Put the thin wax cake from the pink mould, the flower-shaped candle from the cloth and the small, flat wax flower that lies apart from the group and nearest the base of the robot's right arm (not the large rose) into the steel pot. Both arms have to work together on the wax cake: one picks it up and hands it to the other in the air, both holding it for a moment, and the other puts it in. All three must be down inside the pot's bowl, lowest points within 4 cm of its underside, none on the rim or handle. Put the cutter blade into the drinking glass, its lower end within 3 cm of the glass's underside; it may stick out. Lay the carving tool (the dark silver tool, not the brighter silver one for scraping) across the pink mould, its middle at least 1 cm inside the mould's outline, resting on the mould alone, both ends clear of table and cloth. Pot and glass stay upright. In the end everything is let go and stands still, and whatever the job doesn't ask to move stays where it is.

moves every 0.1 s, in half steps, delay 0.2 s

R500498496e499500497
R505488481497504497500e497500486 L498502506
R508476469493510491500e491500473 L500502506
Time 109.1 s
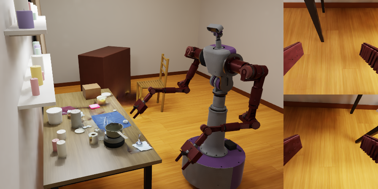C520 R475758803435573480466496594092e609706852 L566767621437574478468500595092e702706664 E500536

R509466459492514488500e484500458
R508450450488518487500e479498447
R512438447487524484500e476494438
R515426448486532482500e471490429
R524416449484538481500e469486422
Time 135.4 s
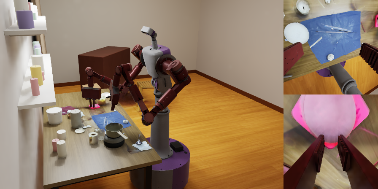C520 R393715756500600500596500473018e459688793 L446674667478593530480465592092e511674612 E500557

hold
R500500500501500498506
hold
R500502500500500500506
hold
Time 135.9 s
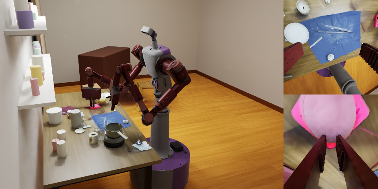C520 R393715756501600500596499473013e458688793 L446674667478593530480465592092e511674612 E500557

R500500500500500500506
hold
R500500500500500500506
hold
R502502501500500500506
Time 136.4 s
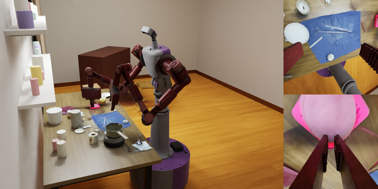C520 R393715756501600500596499473007e458688793 L446674667478593530480465592092e511674612 E500557

hold
R500502500500500500506
hold
R502500501500500500506
hold
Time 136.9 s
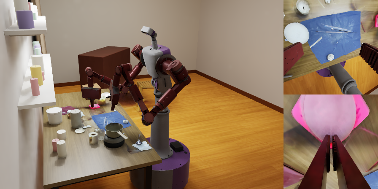C520 R393715756501600500596499473002e458688793 L446674667478593530480465592092e511674612 E500557

R500502500500500500506
hold
R500492500501500498540
R500484500501500498540
R502490507500494500540
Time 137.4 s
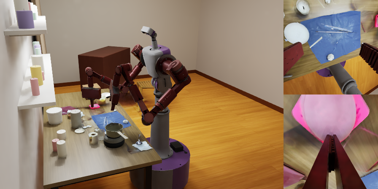C520 R393715756501600500596499473009e458688793 L446674667478593530480465592092e511674612 E500557

R504498512500490500539
R504500512500490500525
R504500512500490500506
R504502512500492500500
R503502510500492500500
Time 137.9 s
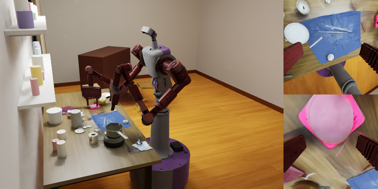C520 R393713757501600500598499479078e457688795 L446674667478593530480465592092e511674612 E500557

R504500508500494500500
R502500507500494500500
R501500509500494500500
R503500510500494500500
R504502508500494500500
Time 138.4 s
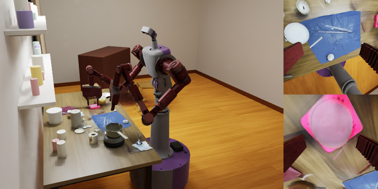C520 R394713760501600500599499486078e457689797 L446674666478593530480465592092e511674612 E500557

R502502507500494500500
R502500505
R502500505500496500500
R502500507500494500500
R502500507500494500500
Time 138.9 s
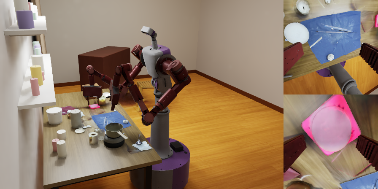C520 R394713762501600500600499490078e457689799 L446674666478593530480465592092e511674612 E500557

R502502507500494500500
R504502508
R502500507500496500500
hold
hold
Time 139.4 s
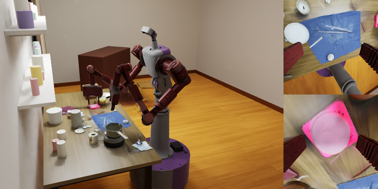C520 R395713763501600500600499495078e457690800 L446674666478593530480465592092e511674612 E500557

hold
hold
R502506501
R502510501
R501510503
R499508502
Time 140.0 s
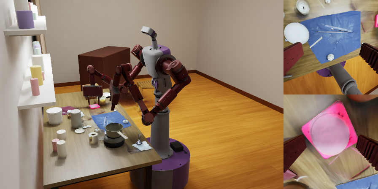C520 R395713764501600500600499496078e457691801 L446674666478593530480465592092e511674612 E500557

R499508502
R499508502
R500506500
R500506500
R500508500
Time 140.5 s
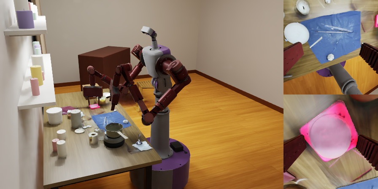C520 R395715764500600500600500496078e458691801 L446674666478593530480465592092e511674612 E500557

R502508501
R502508501
R500508500e509500493
R500510500e509500493
R500508500
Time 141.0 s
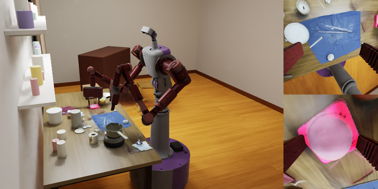C520 R395717764500600500600500496078e459692801 L446674667478593530480465592092e511674612 E500557

R500504500
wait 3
R500502500500500500495
R500504500500500500495
R500504500500500500492
R503504499503500499492
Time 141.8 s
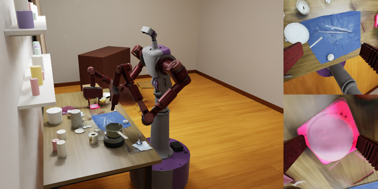C520 R395717764500600499600500497077e460692801 L446674667478593530480465592092e511674612 E500557

R500500500500500500492
R504502501503502499492
R502500501503500499493
R500500500500500500495
R500500500500500500495
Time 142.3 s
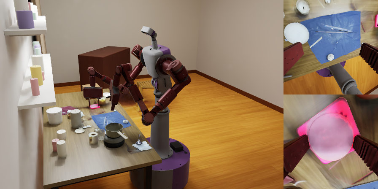C520 R395717764500600499600500496068e460692801 L446674667478593530480465592092e511674612 E500557

R500502500500500500495
R500502500500500500506
hold
hold
hold
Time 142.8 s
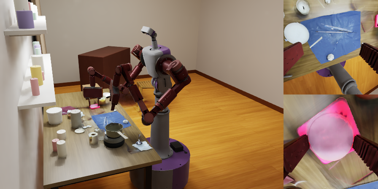C520 R395717764500600499600500496068e459692800 L446674667478593530480465592092e511674612 E500557

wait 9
R500498500
R500494500
R498496493500506500500
R497498486500510500500
R497500486500510500500
R497500486500508500506
R496500488500508500500
R496500488500508500506
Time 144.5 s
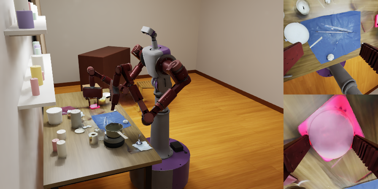C520 R394716762500600500599500489064e459691798 L446674667478593530480465592092e511674612 E500557

R497498490500508500500
R497500490500508500500
R497500490500506500500
R496500492500504500500
R496500492500506500500
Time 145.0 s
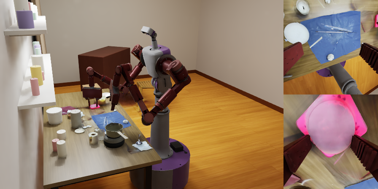C520 R394716760500600501599500483061e459689796 L446674667478593530480465592092e511674612 E500557

R498500493500506500500
R498500493
R498500493500504500500
R496500492500506500500
R496500492500506500500e492500504
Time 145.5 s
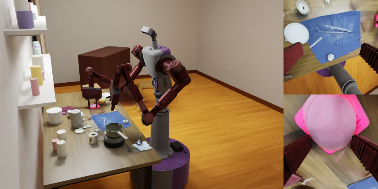C520 R393716758500600501598500478061e459689795 L446674667478593530480465592092e511674612 E500557

R498500493500506500500e492500505
R498500495500504500500
R498500493500504500500
R498500495
hold
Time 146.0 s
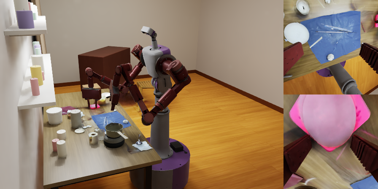C520 R393717756501600500596499473060e458688795 L446674667478593530480465592092e511674612 E500557

hold
hold
hold
R501492503500500500531
R504486508500500500531
R502492511500500500512
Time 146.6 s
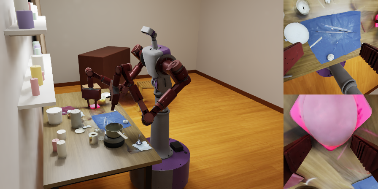C520 R393716756501600501596499473070e458688794 L446674667478593530480465592092e511674612 E500557

R501498515
R501500515
R500500513
R500500511
R500500511
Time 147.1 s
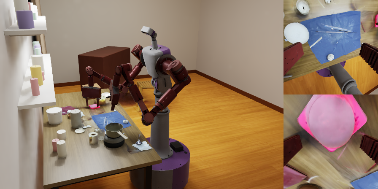C520 R393714759500600500596500473091e458688795 L446674667478593530480465592092e511674612 E500557

R501502509
R501502509
R501500509
R501500509
R502500507
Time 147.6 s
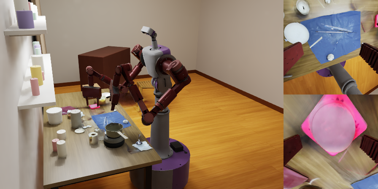C520 R393714761500600500596500473091e458689797 L446674667478593530480465592092e511674612 E500557

R502500507
R500500506
R499504502
R500508500
R502508501
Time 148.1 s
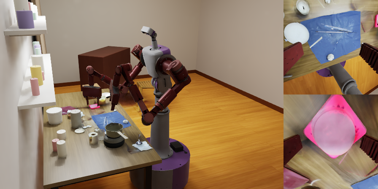C520 R393714762500600500596500473091e458689798 L446674667478593530480465592092e511674612 E500557

R500508500
R500508500
R502508501
R502506501
hold
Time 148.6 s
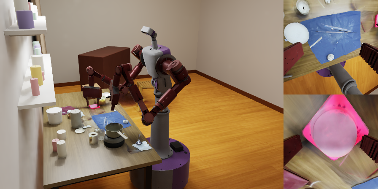C520 R393716763500600500596500473091e458690798 L446674667478593530480465592092e511674612 E500557

hold
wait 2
R495500502
R492500504
R492500504
R492502504
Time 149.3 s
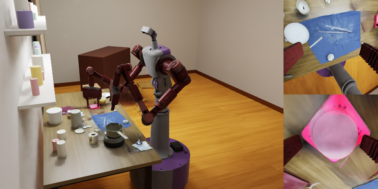C520 R393717763501600500596500473091e458690798 L446674667478593530480465592092e511674612 E500557

R492502504
R494500504
R494500504
R492502504
R492502504
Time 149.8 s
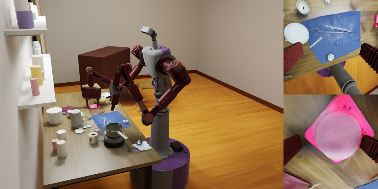C520 R391717764501600500596499473091e457690799 L446674667478593530480465592092e511674612 E500557

R494500504
R494500504
R492502504
R492502504
R495500502
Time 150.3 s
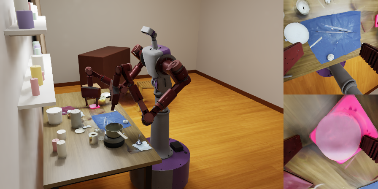C520 R390717764501600500596499473091e456689799 L446674667478593530480465592092e511674612 E500557

hold
hold
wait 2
R494502504
R489502507
R489500507
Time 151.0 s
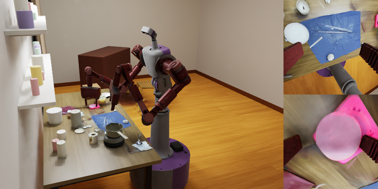C520 R389717765501600500596499473091e455689800 L446674667478593530480465592092e511674612 E500557

R492500505
R492502505
R492500505
R492500504
R492502504
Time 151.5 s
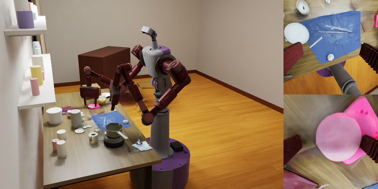C520 R386717766501600500596499473091e454689800 L446674667478593530480465592092e511674612 E500557

R494502504
R494500504
R495500502
Re505498491
R500490500e502496488
